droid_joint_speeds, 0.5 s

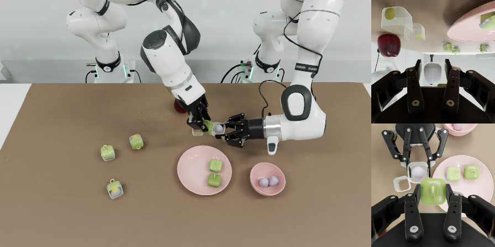R joints 14 11 22 -112 21 144 -53, 526 35 176, 13 46 -88, 96 -27 1, 45. L joints -1 20 -14 -118 -67 109 -47, 507 92 101, -21 -89 -40, 97 -23 -1, 44. Camera 1042 -65 880, -59 3 -81, 3 100 2

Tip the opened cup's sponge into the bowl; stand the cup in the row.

[0.00, 0.30, -0.06, 0.23, -0.09, 0.05, -0.02, 0.78, 0.08, 0.14, 0.08, 0.24, 0.09, -0.11, -0.06, 0.77]
